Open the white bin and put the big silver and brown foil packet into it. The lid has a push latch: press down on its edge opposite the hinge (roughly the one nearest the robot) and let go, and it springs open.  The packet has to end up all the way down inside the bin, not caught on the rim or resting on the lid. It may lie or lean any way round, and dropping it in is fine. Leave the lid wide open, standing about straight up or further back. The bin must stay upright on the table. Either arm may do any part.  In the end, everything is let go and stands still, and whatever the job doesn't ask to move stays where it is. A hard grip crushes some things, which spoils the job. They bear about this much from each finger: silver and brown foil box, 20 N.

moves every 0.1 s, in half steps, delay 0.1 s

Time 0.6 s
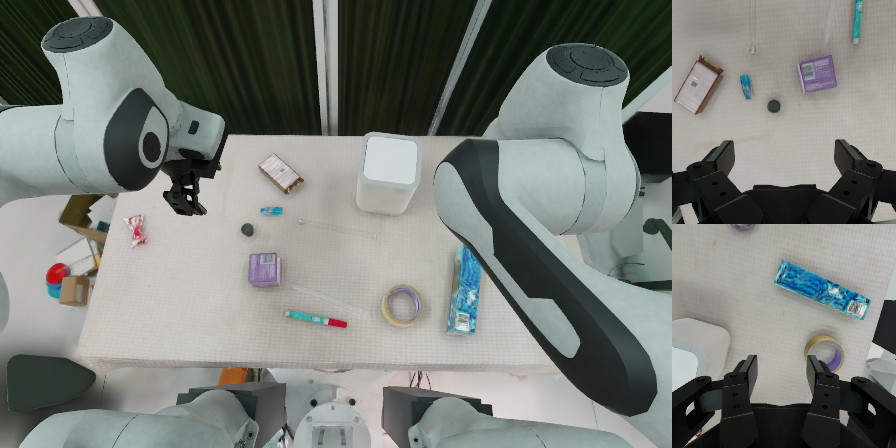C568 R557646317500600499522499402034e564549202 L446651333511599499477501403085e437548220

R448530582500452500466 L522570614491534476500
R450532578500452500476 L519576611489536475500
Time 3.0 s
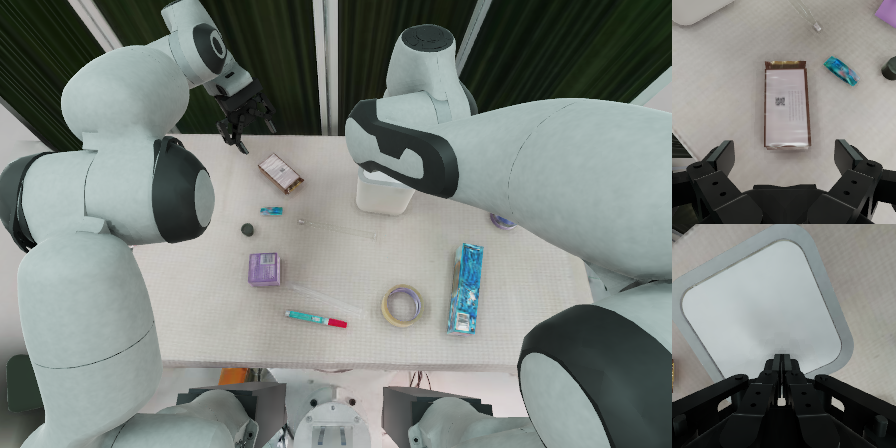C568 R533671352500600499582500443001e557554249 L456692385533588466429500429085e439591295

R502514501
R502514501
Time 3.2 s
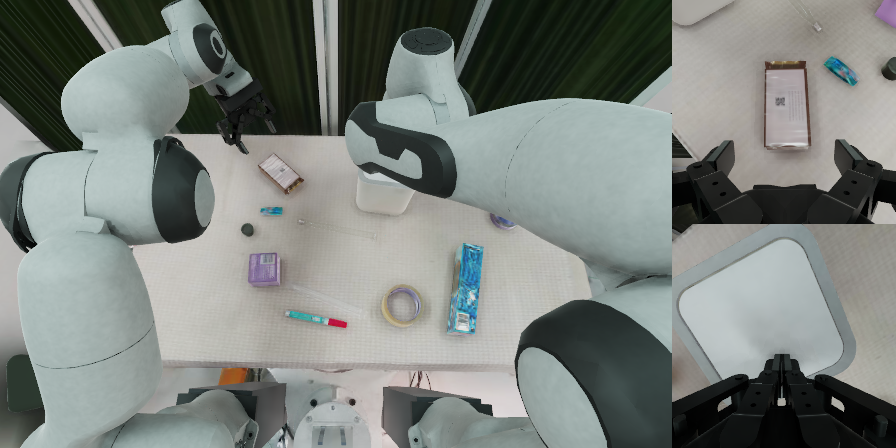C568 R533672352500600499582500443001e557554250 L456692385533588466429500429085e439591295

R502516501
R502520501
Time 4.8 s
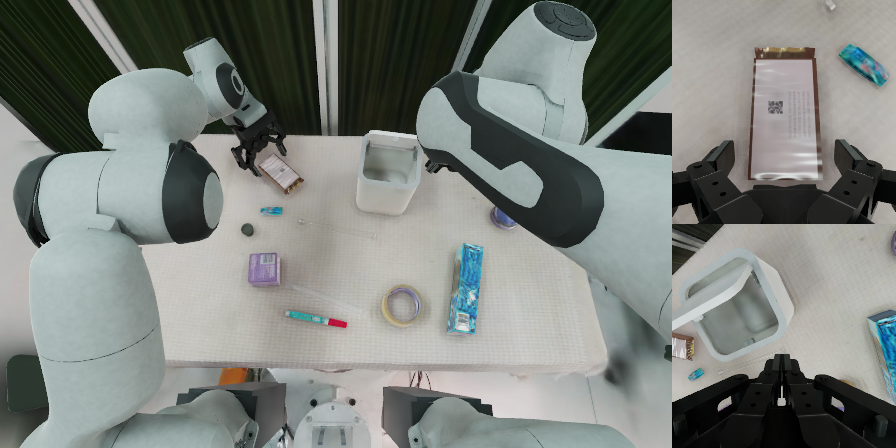C568 R552647340482598509580520443001e565548221 L460710379534588467431499428085e441594296

R615470495514498530540 L502506501500500500468
R601476501512498523540 L499500502502500501470
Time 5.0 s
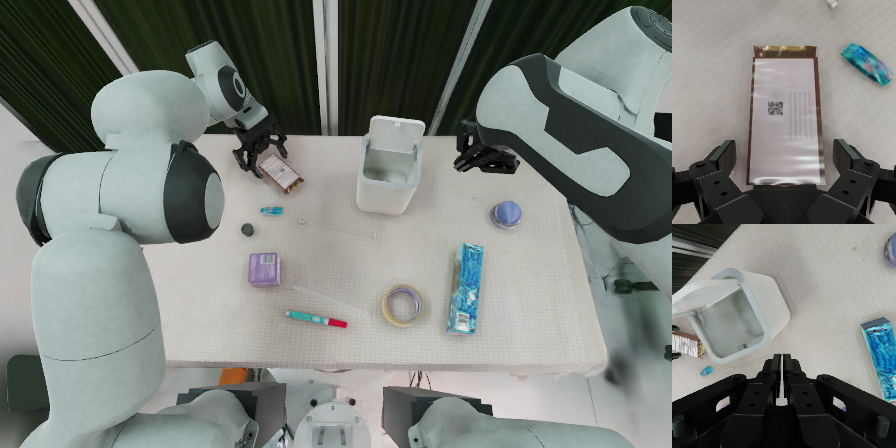C568 R564644339472595514577531444008e568548217 L461711379534588466430499428078e441594296

R587480503507500517540 L499500502500500500479
R553488506503500509540 L498500499500500500488
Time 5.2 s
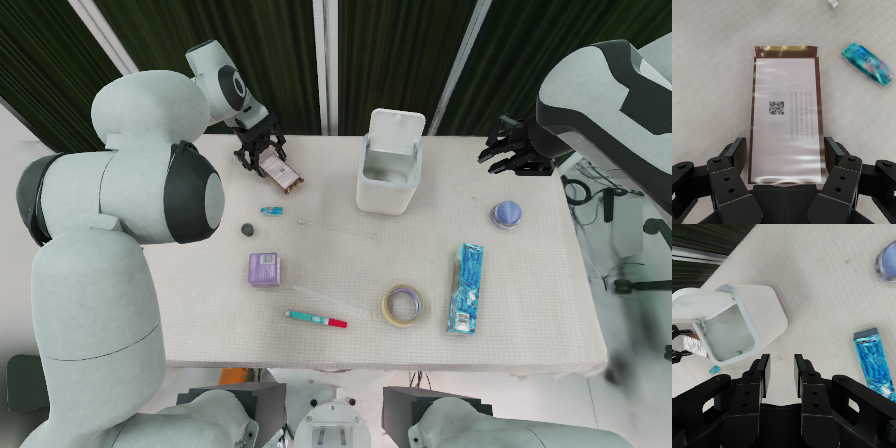C568 R575641339465592517575539446027e570548217 L461711379534588467430499428060e441594296

R537494508504498508540
R515498505503498503540 L498484499
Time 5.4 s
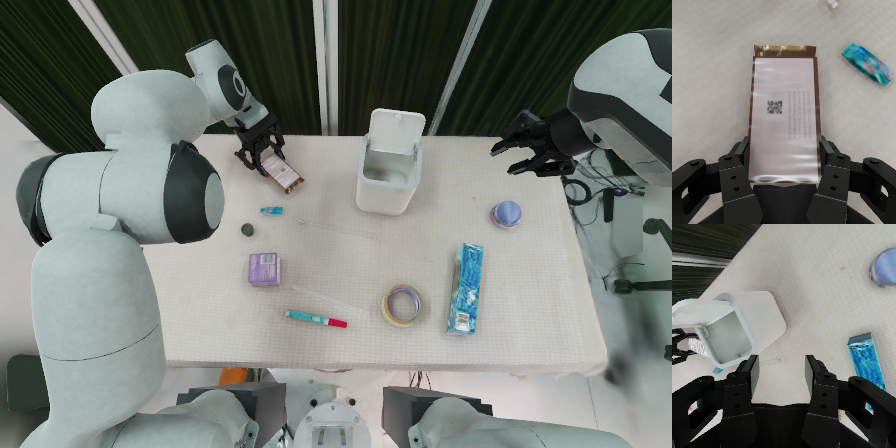C568 R581640340462591518573542446050e571548219 L461711379534588467430499428052e441594296

R504496501501500503536 L499468502
R498498499500500500527 L498436499
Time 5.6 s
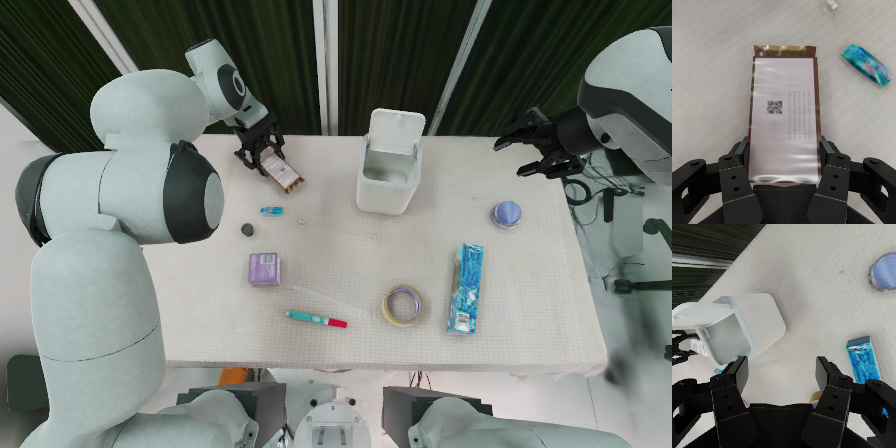C568 R582640340461590519573542447068e571548219 L461708379534588467430500428052e441593296

R498498499500500500517 L497420497
R500498500500500500508 L497432497
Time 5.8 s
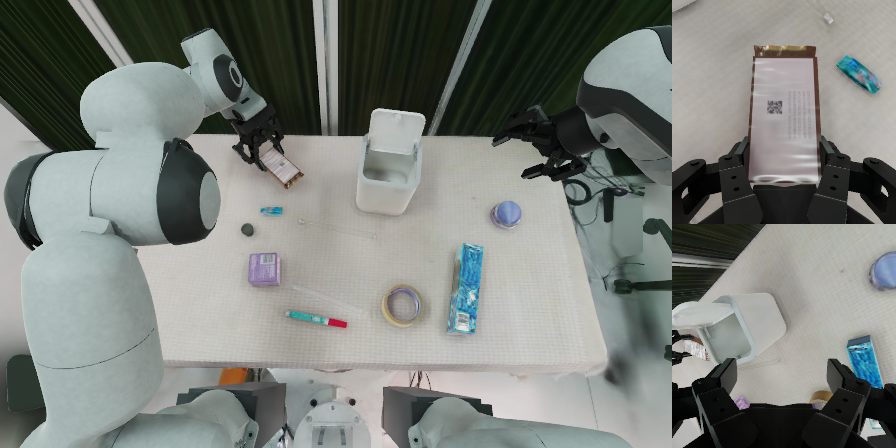C568 R582640340461590519573542447085e571548219 L461700379534588467430500428052e441589294

L499454497
L501488498
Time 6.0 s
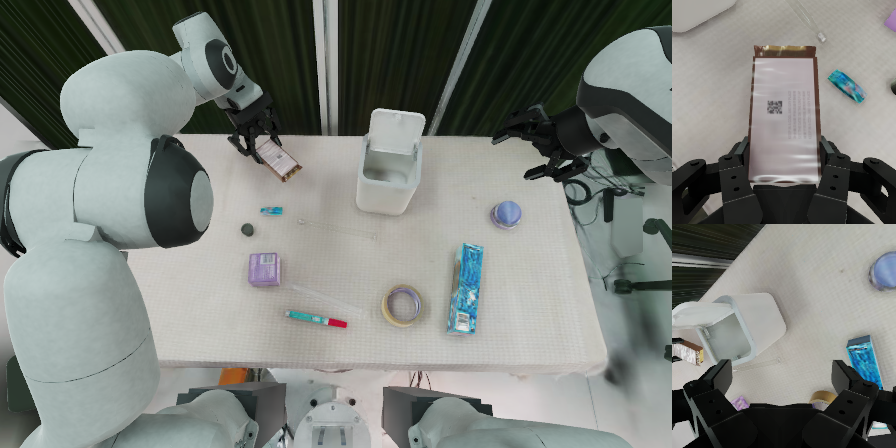C568 R582640340461590519573542447085e571548219 L461694379534588467430500428052e441586292

hold
hold
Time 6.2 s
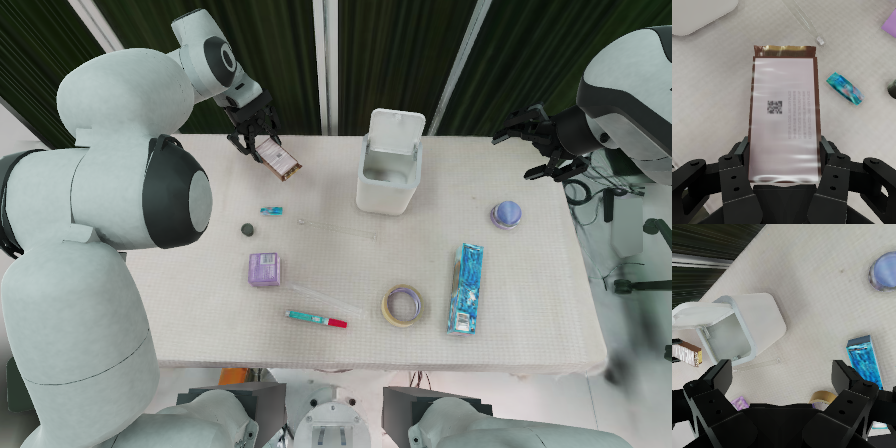C568 R582640340461590519573542447085e571548219 L461694379534588467430499428052e441586292

hold
L503478499503502503500
L507456498508506507500
L521416492517514514500
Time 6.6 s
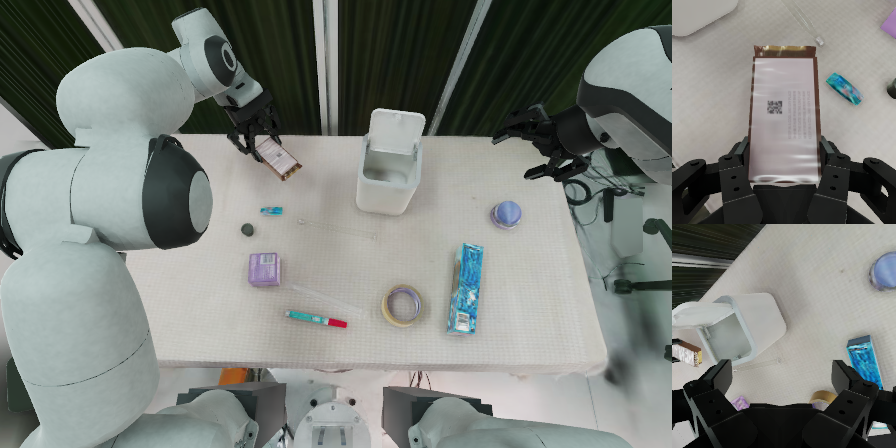C568 R582640340461590519573542447085e571548219 L461690379531589468429500430052e442582290

L532396485523520520500
L550388474531528527500
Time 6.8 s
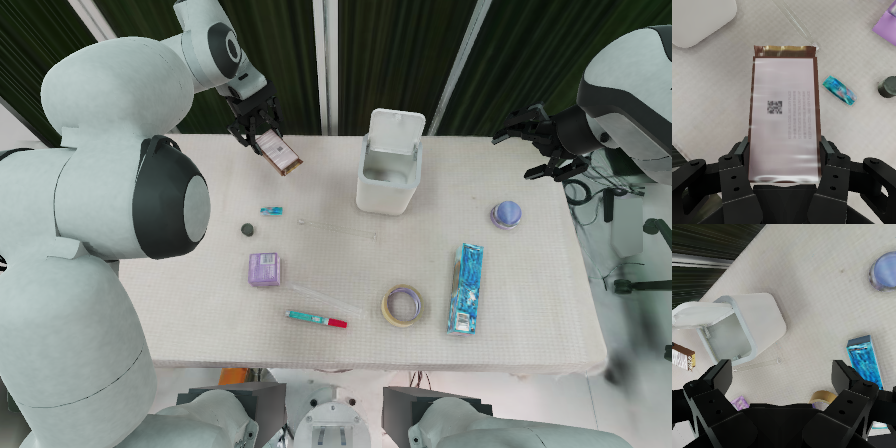C568 R582640340461590519573542447085e571548219 L464682379526593472425500434052e444577285

L560390469537532529500
L572406464543534529500
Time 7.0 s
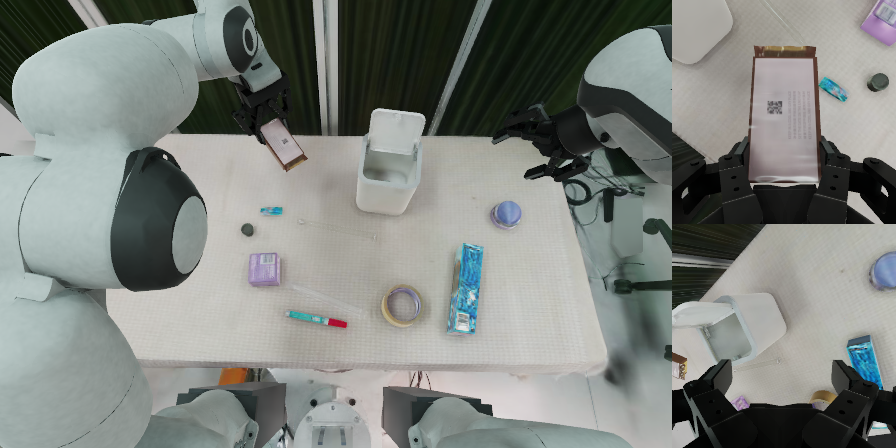C568 R582640340461590519573542447085e571548219 L469670377514597481418500443052e447568276

L575414463548534528500
L580430461550536522500
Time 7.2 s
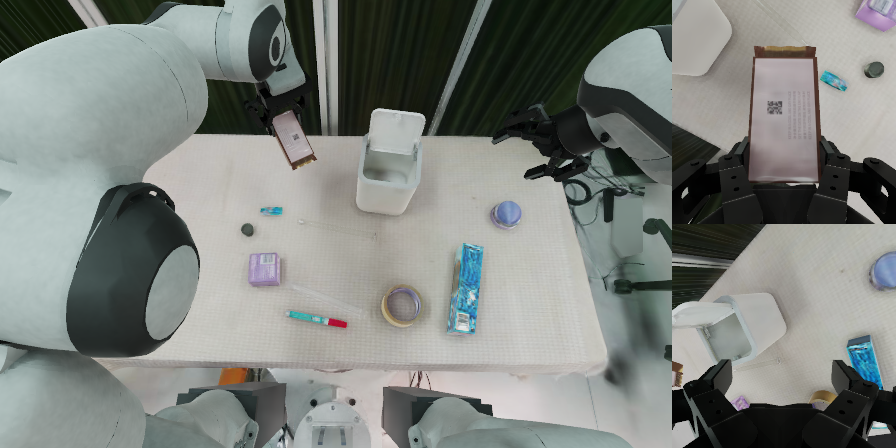C568 R582640340461590519573542447085e571548219 L480657372499600501410500457052e450558261

L586438461551536518500
L593448460552536515500
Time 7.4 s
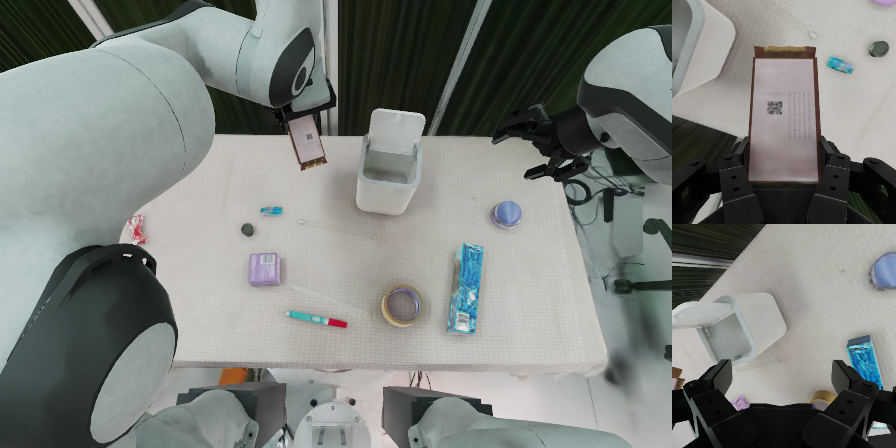C568 R582640340461590519573542447085e571548219 L487651369495599515406500467052e450554253

L598454462555534513500
L609464462554534509500
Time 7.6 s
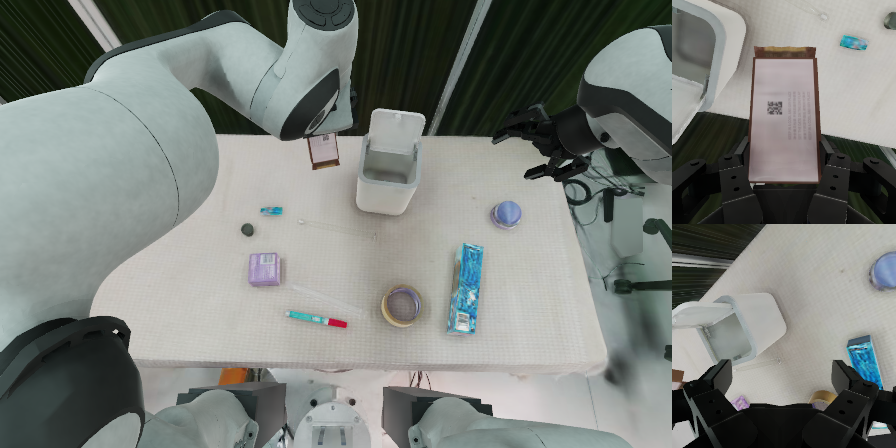C568 R582640340461590519573542447085e571548219 L497645365493594534402500480052e449551244

L615470463553534504500
L615486474546532500500
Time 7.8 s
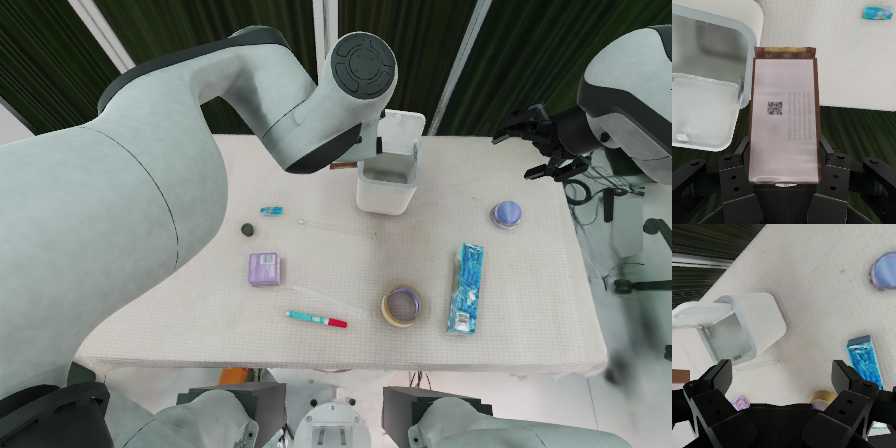C568 R582640340461590519573542447085e571548219 L513641360498583556400500497052e449550239

L614496484540526498500
L591514510530518497500
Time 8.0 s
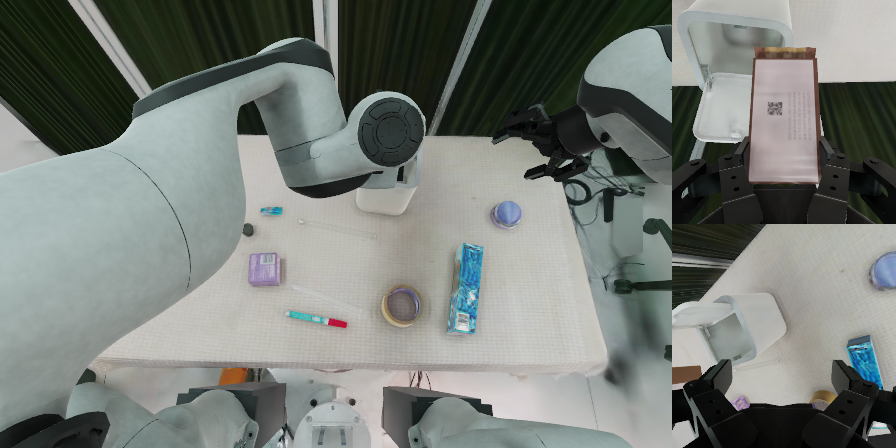C568 R582640340461590519573542447085e571548219 L522640358504576565400500505052e449550238

L576526526524514497500
L540526534515510499500
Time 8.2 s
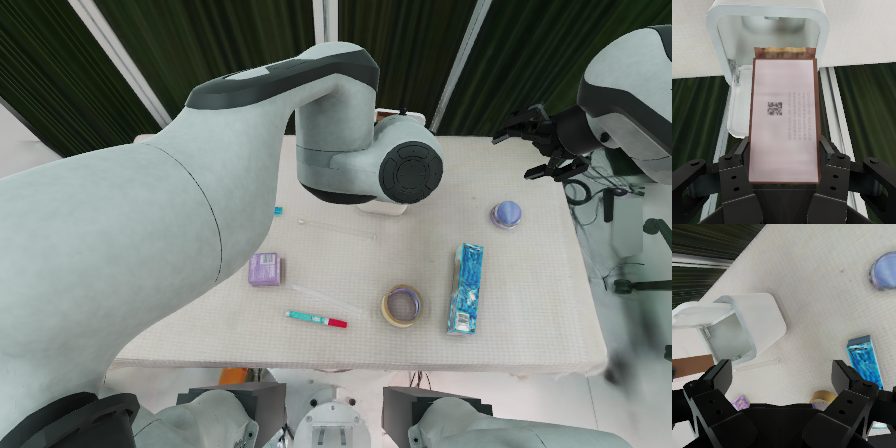C568 R582640340461590519573542447085e571548219 L531642358508569572401500512052e452551242

L517518531509506499500
L503504516
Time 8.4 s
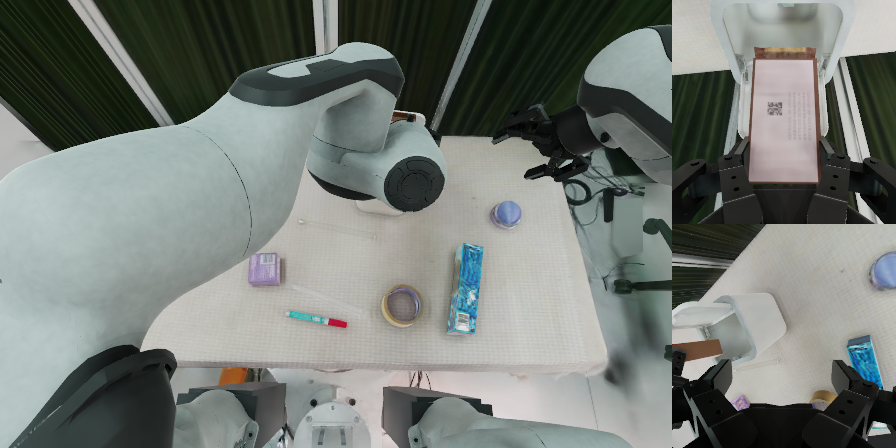C568 R582640340461590519573542447085e571548219 L535645362511565575401499515052e455553247

L502500507
hold
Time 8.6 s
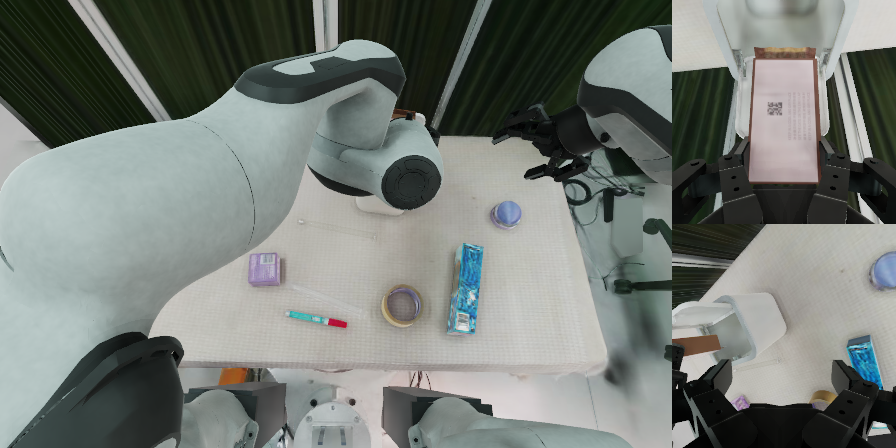C568 R582640340461590519573542447085e571548219 L535645363511565576401500515052e456553248

hold
hold
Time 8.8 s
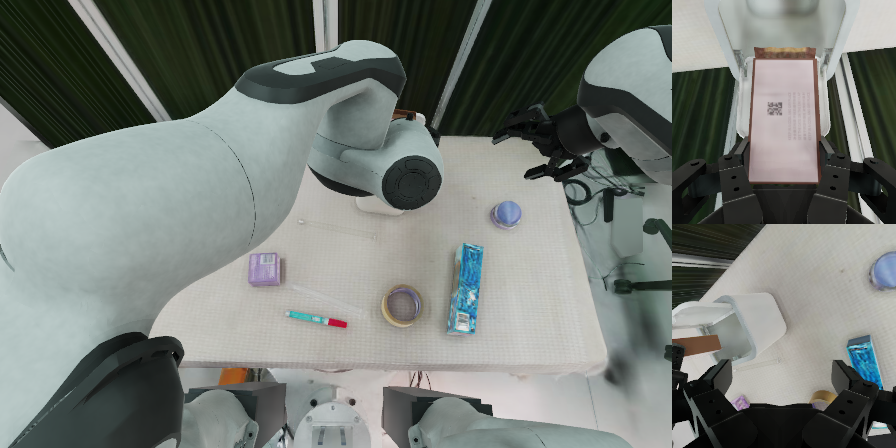C568 R582640340461590519573542447085e571548219 L535645363511565575401500515052e456553248

hold
L501520498
L500540494
L501568490
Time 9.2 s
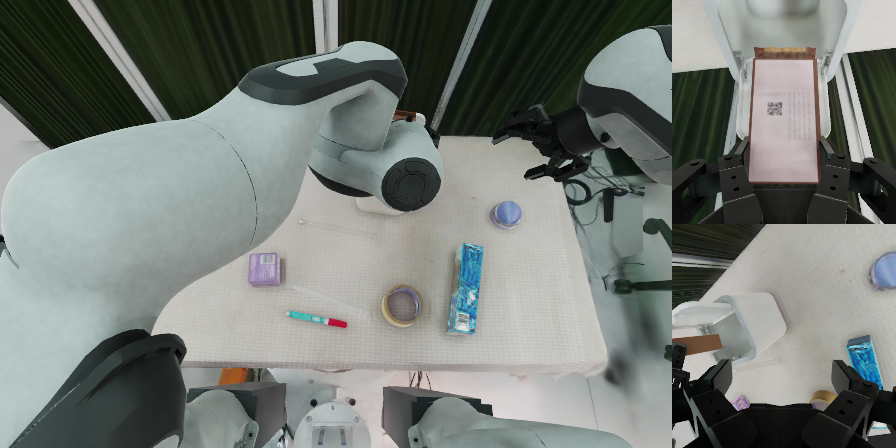C568 R582640340461590519573542447085e571548219 L535649363511565575401500515052e457554250

L501576490
L500566494
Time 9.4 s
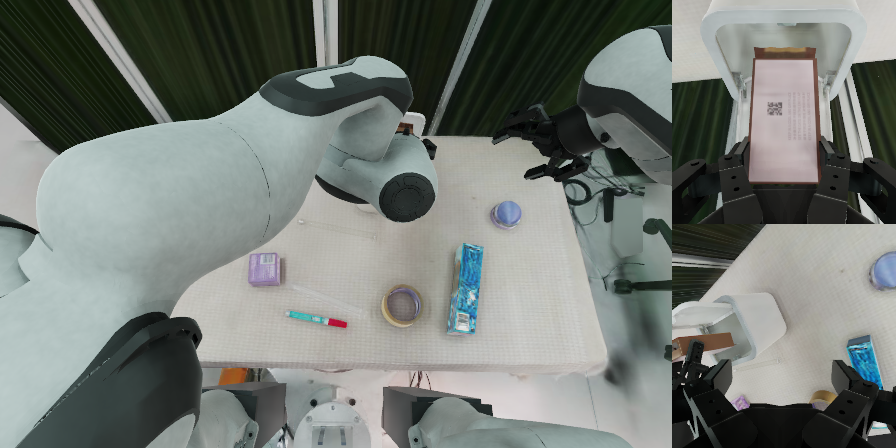C568 R582640340461590519573542447085e571548219 L535655361512565575401500515052e458555252

L499552496
L499532497
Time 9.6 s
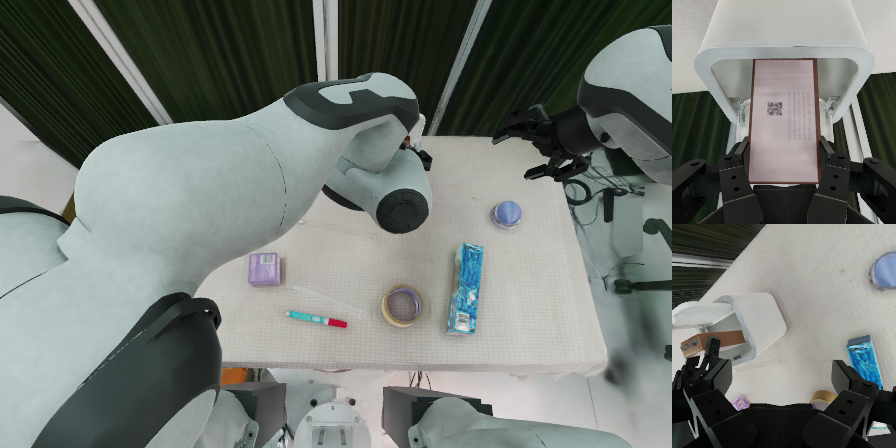C568 R582640340461590519573542447085e571548219 L535662361511565575401500515052e460557254

L499524497
L498510499500500500533
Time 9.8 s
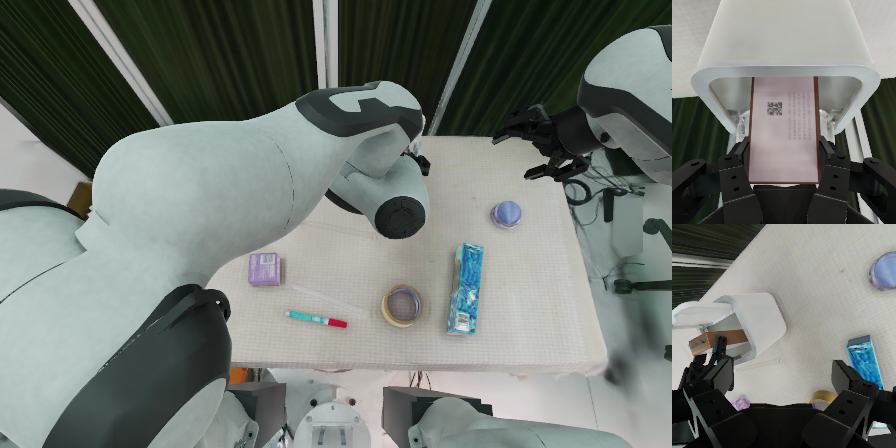C568 R582640340461590519573542447085e571548219 L535665360512565575401500515052e461558256

L499502502500500500533
L499496502501500498530
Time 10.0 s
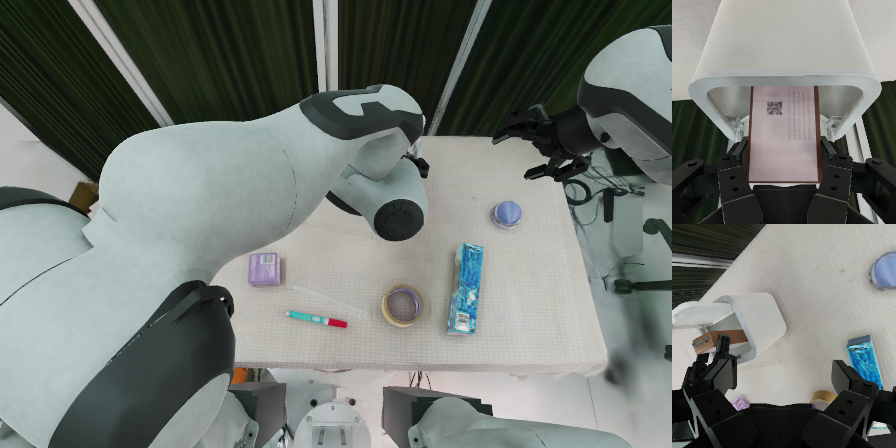C568 R582640340461590519573542447085e571548219 L535667360512565575401500515059e461558256

L500498500500500500522
L499500497500500500513
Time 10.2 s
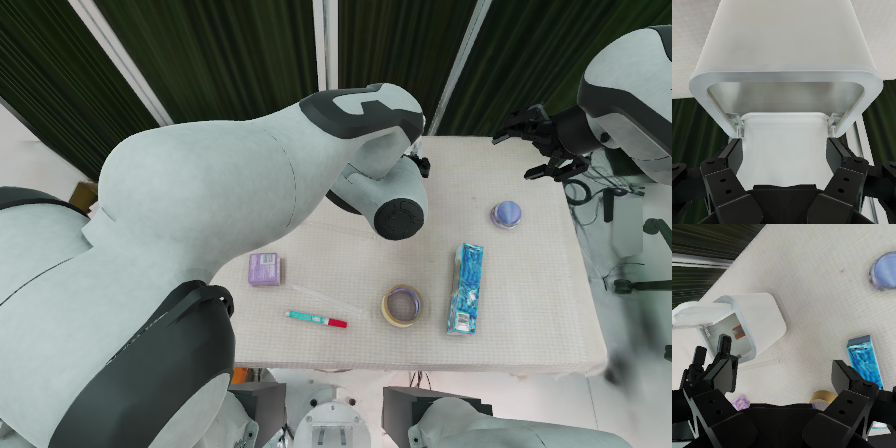C568 R582640340461590519573542447085e571548219 L535666360512565575401500515076e461558256

L498500499500500500505
hold
